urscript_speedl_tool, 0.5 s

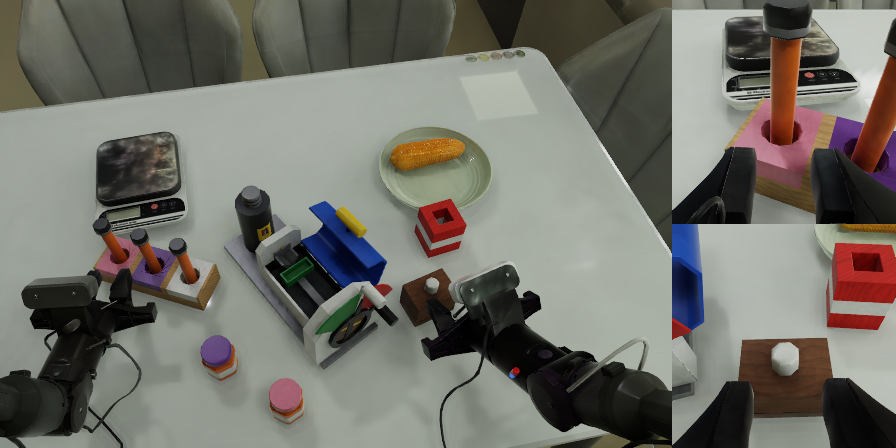R 153 655 340, -35 57 74, 91 0 42, 34. L -322 683 388, -4 32 95, 100 -1 4, 25. Camera 743, 0 82 58, 100 0 0

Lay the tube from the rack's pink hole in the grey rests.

speedl(in_tool([0.001, -0.002, 0.001, 0.00, 0.00, -0.01]), a=5) # right
rq_move(163) # right
speedl(in_tool([0.001, 0.000, 0.001, 0.00, 0.00, 0.00]), a=5) # left
rq_move(187) # left
